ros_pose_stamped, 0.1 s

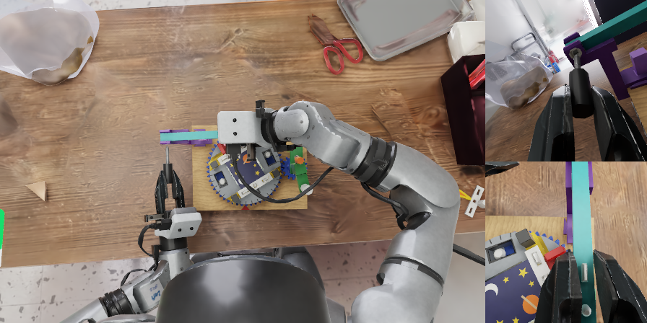R 305 27 152, 18 69 -70, 97 0 25, 14. L 239 139 125, 99 6 10, 10 -88 -47, 16. Camera 106 9 737, 24 -1 -97, -5 -100 0
right_pose: {position: {x: 0.3052, y: 0.0267, z: 0.1524}, orientation: {x: -0.620, y: -0.682, z: -0.344, w: 0.180}}
right_gripper: {position: 0.0138}
left_pose: {position: {x: 0.2387, y: 0.1390, z: 0.1247}, orientation: {x: -0.655, y: 0.142, z: -0.714, w: 0.202}}
left_gripper: {position: 0.0158}

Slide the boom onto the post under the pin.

right_pose: {position: {x: 0.3050, y: 0.0267, z: 0.1524}, orientation: {x: -0.620, y: -0.682, z: -0.343, w: 0.181}}
right_gripper: {position: 0.0000}
left_pose: {position: {x: 0.2405, y: 0.1391, z: 0.1258}, orientation: {x: -0.655, y: 0.140, z: -0.714, w: 0.202}}
left_gripper: {position: 0.0000}
